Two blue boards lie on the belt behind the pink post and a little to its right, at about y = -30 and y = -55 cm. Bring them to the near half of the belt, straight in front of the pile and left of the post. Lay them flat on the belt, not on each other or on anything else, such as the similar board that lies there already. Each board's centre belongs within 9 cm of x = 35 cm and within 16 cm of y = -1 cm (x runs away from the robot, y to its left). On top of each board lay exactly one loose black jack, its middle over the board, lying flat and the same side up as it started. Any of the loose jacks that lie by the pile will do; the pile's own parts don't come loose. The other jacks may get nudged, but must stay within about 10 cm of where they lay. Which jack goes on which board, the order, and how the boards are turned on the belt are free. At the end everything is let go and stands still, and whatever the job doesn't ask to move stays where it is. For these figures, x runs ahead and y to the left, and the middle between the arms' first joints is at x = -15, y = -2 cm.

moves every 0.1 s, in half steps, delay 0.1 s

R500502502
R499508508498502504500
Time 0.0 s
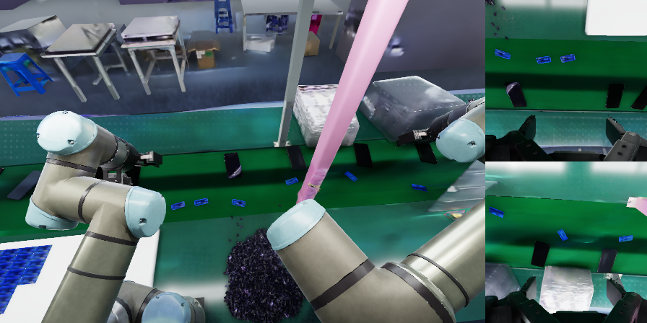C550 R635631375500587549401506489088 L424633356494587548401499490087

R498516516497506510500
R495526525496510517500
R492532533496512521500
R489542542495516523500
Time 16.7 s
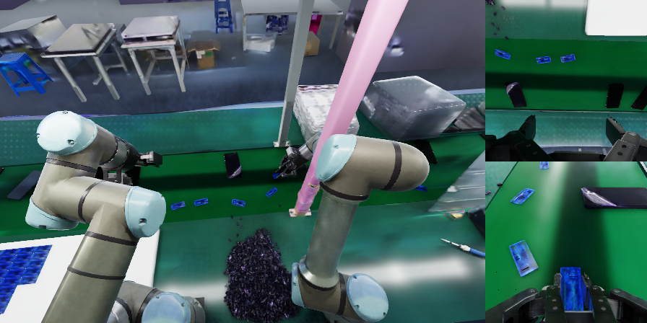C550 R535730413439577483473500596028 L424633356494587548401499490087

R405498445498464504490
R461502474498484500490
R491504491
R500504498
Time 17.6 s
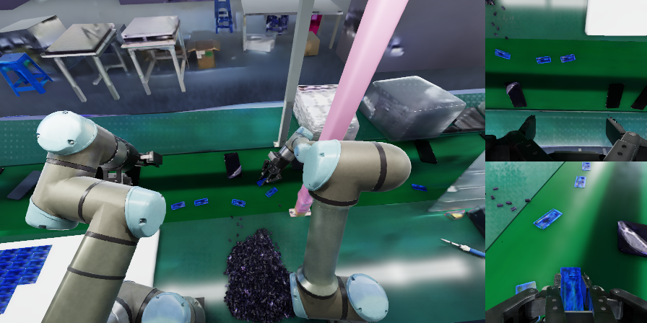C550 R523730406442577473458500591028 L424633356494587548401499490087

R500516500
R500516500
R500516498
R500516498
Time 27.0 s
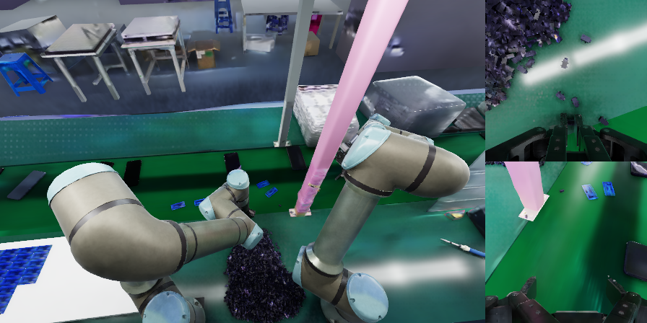C550 R604719409450583477458500591087 L496736358500600500404500528012

hold
hold
L500490500
L500480500
L502470502
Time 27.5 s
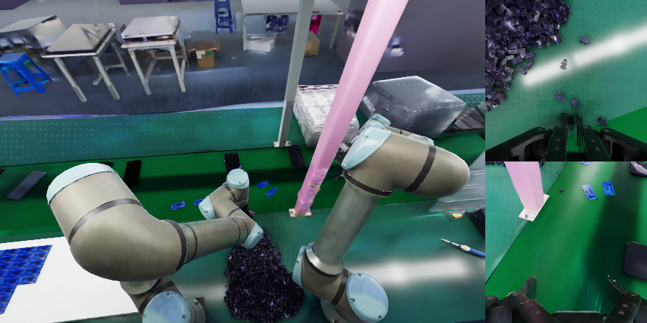C550 R604719409450583477458500591087 L496735358500600500404500528012

L502468502
L502478502
L500490502
hold
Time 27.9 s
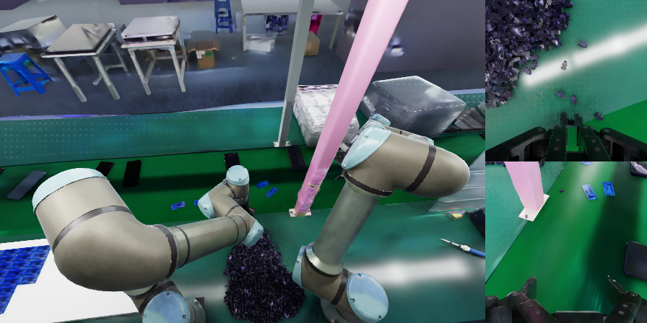C550 R604719409450583477458500591087 L496731358500600500404500528012

hold
L512496513
L541492540
L579490575
L611490606
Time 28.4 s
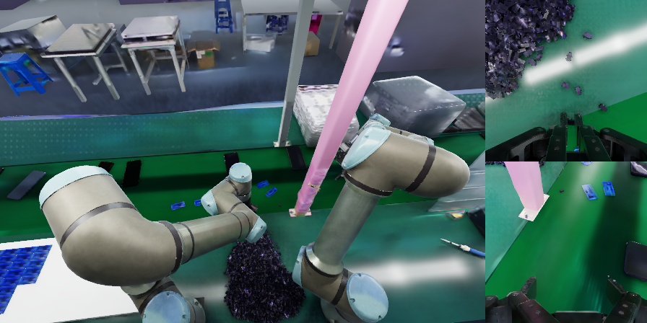C550 R604719409450583477458500591087 L503730365500600500404500528012

L629494622
L631502624
L620508611
L595512590
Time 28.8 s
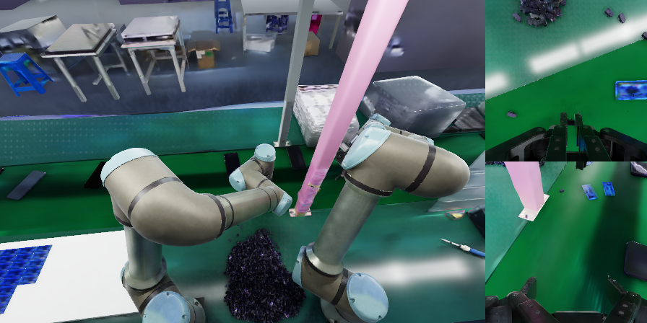C550 R604719409450583477458500591087 L526729387500600500404500528012

L561510557
L527506525
L507502505
hold
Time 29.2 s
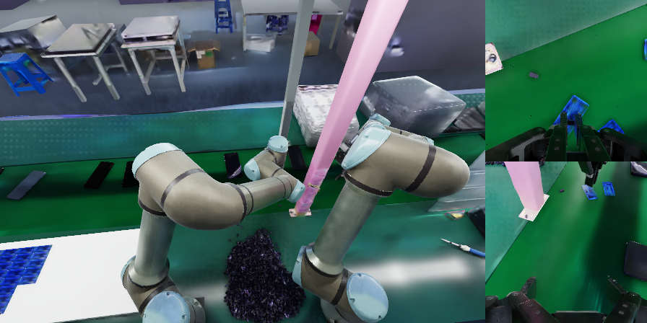C550 R604719409450583477458500591087 L534730394500600500404500528012

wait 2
L500510500
L500518500
L500516500
L498516498
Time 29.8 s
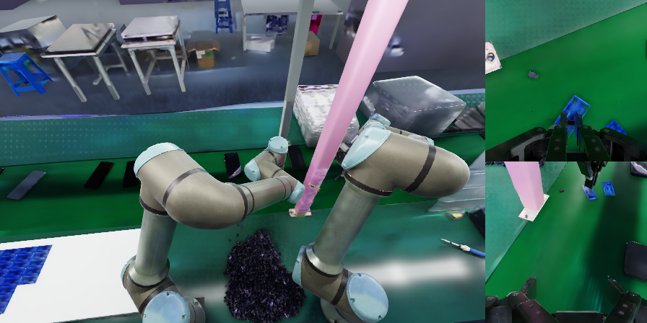C550 R604719409450583477458500591087 L534733395500600500404500528011

L500516498
L500518498
L500512500
L498508500500500500514
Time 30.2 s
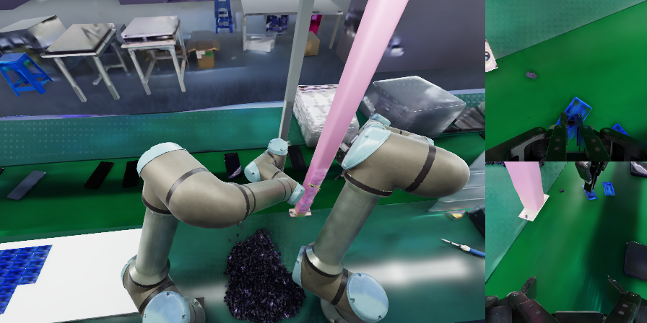C550 R604719409450583477458500591087 L534735394500600500404500528011

L498506500500500500514
L498502498500500500514
L498500498500500502508
L498488498
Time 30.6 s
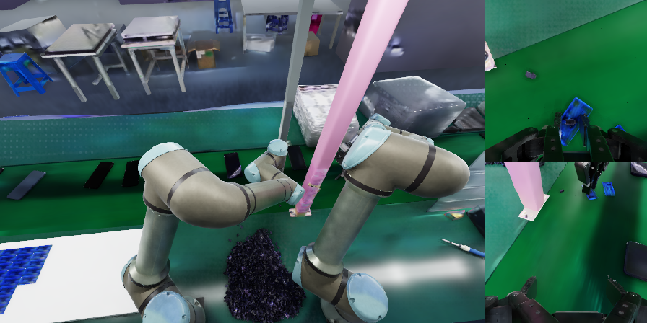C550 R604719409450583477458500591087 L534736394500600500404500528025

L500476500
L500466502502500498526
L502466502502500498526
L500478500500500498526
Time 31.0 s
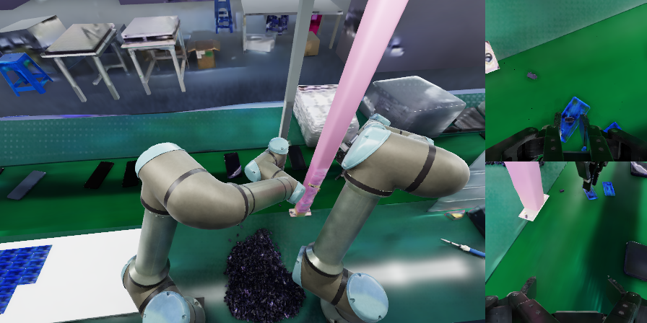C550 R604719409450583477458500591087 L534731394500600500404500528037

L500490500500500500515
L500496500
L500496502
hold
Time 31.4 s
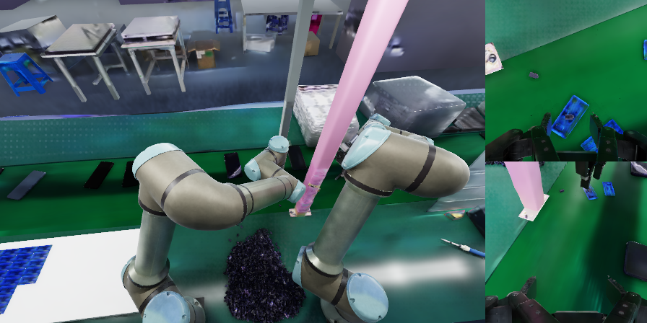C550 R604719409450583477458500591087 L534730394499600500404499528051

hold
hold
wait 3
L491498495500504500500
L470496483500512500500
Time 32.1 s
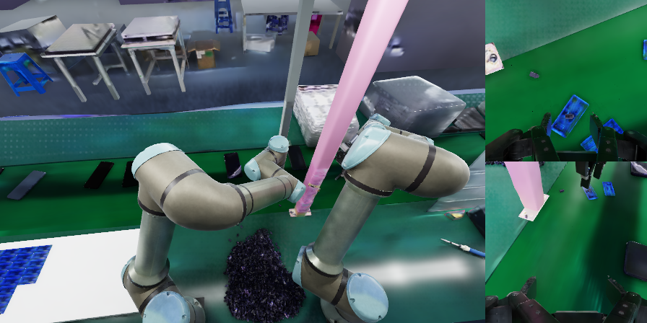C550 R604719409450583477458500591087 L534730394500600500404500528051

L440494467500524500500
L414492450500534500500
L394492434500542500500
L380494421500548500500
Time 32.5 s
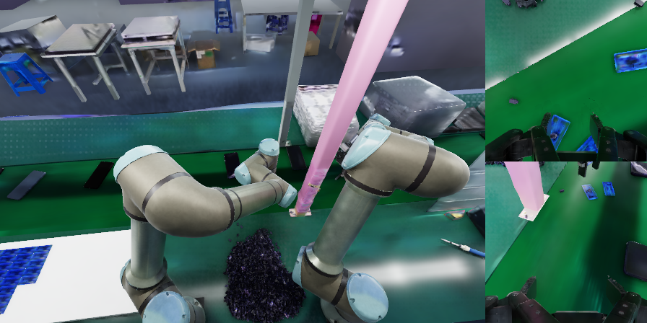C550 R604719409450583477458500591087 L520728386500600501411499546051

L373498414500550500500
L375504410500550500500
L383508411500546500500
L400510419500542500500
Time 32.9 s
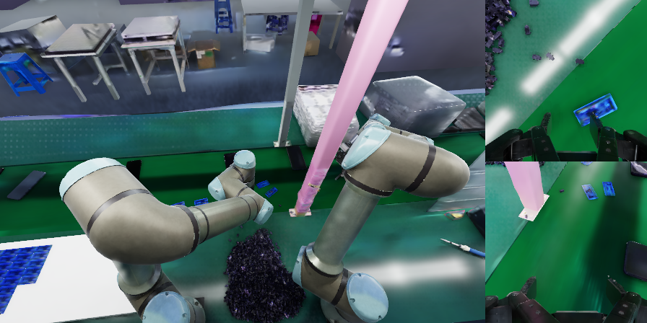C550 R604719409450583477458500591087 L496729370500600501430499572051

L422510437500532500500
L451508459500520500500
L480504482498508500500
L495502495
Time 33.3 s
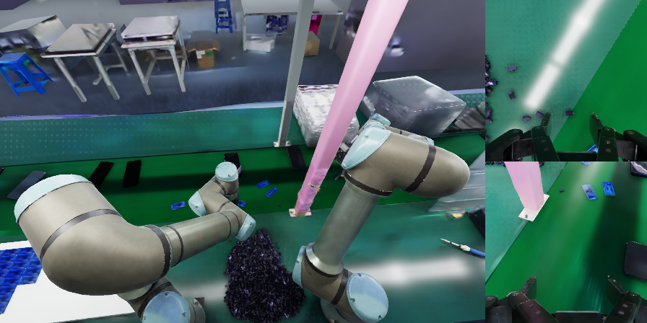C550 R604719409450583477458500591087 L486730361500600501442499582051

hold
hold
hold
L500510500500500500490
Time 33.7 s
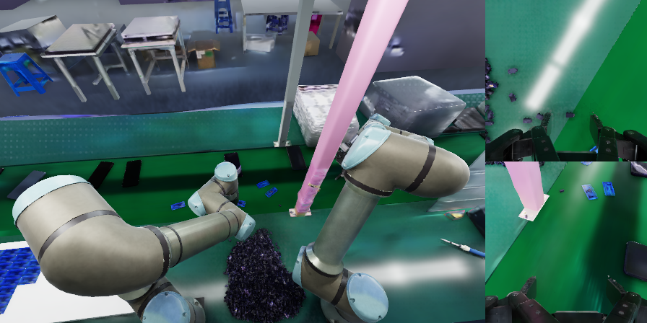C550 R604719409450583477458500591087 L486730361500600500442500581051

L500516500500500500490
L498520500500500500490
L498520498
L498514498
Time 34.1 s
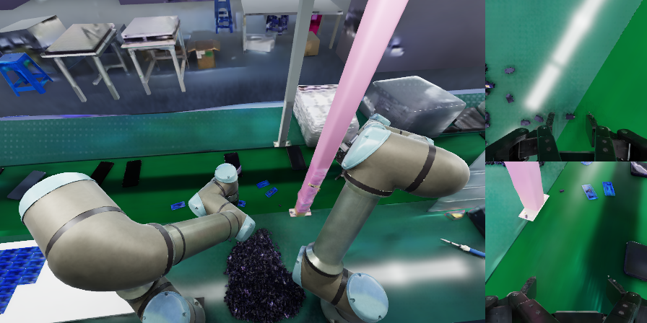C550 R604719409450583477458500591087 L486733361500600500442500581041

L500514498
L500514500
L500516500
L500512498
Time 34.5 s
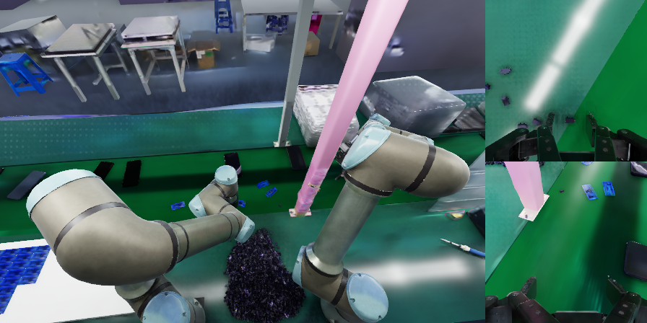C550 R604719409450583477458500591087 L486735361500600500442500581041

L500508498500500500460
L500504498500500500460
L500502500500500500460
L500502500500500500472
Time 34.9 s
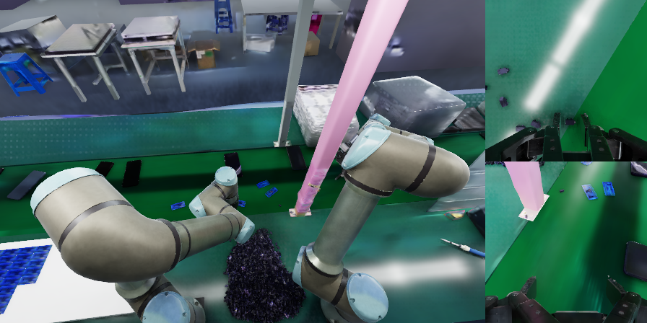C550 R604719409450583477458500591087 L486736361500600500442500581013

L500502500500500500487
L500500498500500500488
L500500498500500500488
L500500498500500500488
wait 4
L500490500
L500480500
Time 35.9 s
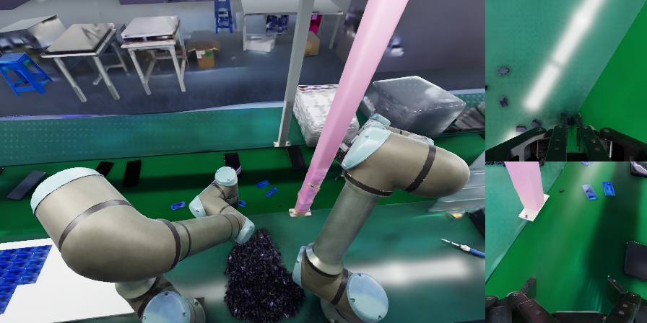C550 R604719409450583477458500591087 L486736361500600500442500582011

L500470500
L502468502
L502478502
L502490504
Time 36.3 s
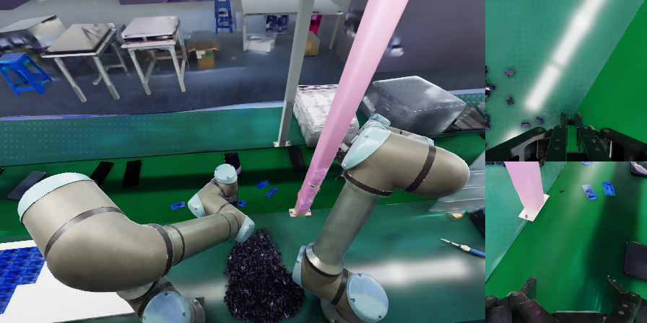C550 R604719409450583477458500591087 L485731361500600500442500582011

hold
hold
L510496513500498500490
L535490542500492500490
L568488581500484500490
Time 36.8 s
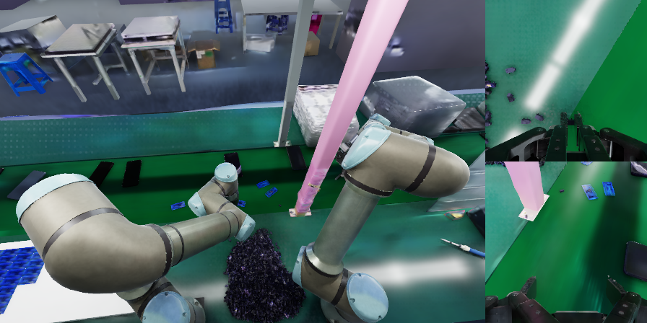C550 R604719409450583477458500591087 L488730363500600500441500581011

L596486616500476500490
L614492636500470500490
L619498643500468500490
L617506637500470500490
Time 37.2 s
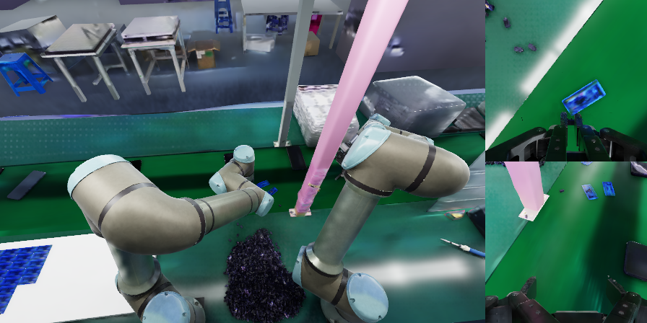C550 R604719409450583477458500591087 L507728387500600501428500569011

L603512621500472502490
L582514595500478502490
L551512558500486500490
L521506526500494500490
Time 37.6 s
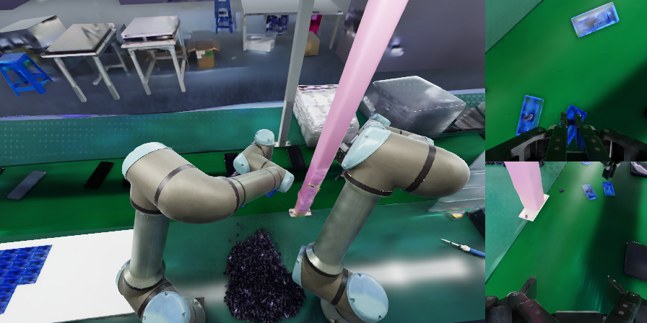C550 R604719409450583477458500591087 L523730406500600501418499558011

L505502505
hold
hold
hold
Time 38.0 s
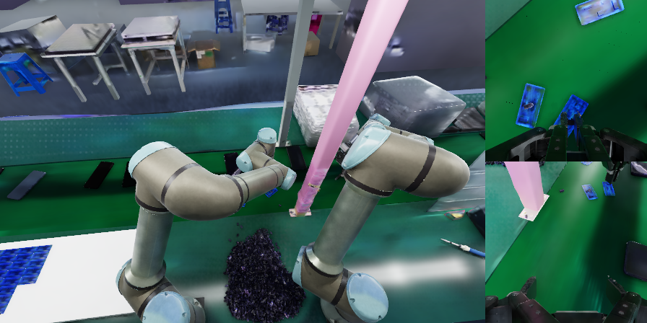C550 R604719409450583477458500591087 L524731406500600501418499557011

L500508500
L498516500
L500516500
L498516500
L498516500
L498518498
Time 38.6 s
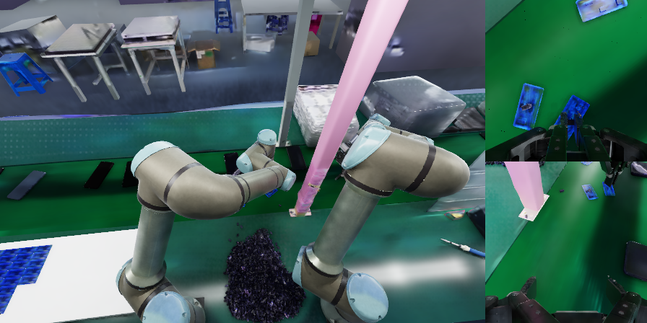C550 R604719409450583477458500591087 L524734407500600501418499557011

L498512498
L498508498498500500514
L500506500498500500514
L500502500500500500514
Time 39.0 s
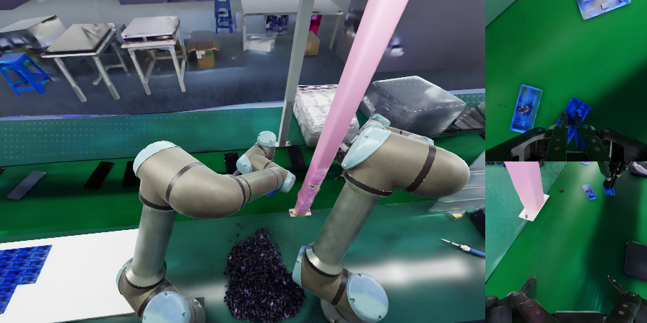C550 R604719409450583477458500591087 L524736406499600500418500557017

L500498500500500500508
L500486500
L500474500
L500466502502500498540
